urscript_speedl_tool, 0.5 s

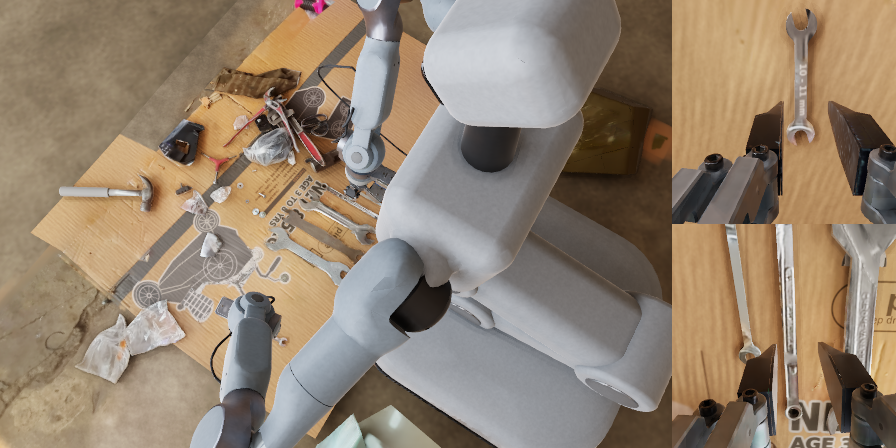R 58 1380 490, -4 100 -1, -53 -3 -85, 26. L -179 1383 114, -2 100 -3, 40 4 91, 26. Camera 1450, 0 96 28, 100 0 0

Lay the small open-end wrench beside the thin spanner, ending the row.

speedl(in_tool([0.000, 0.000, 0.000, 0.00, 0.00, 0.00]), a=5) # right
rq_move(187) # right
speedl(in_tool([0.000, 0.000, 0.000, 0.00, 0.00, 0.00]), a=5) # left
rq_move(193) # left
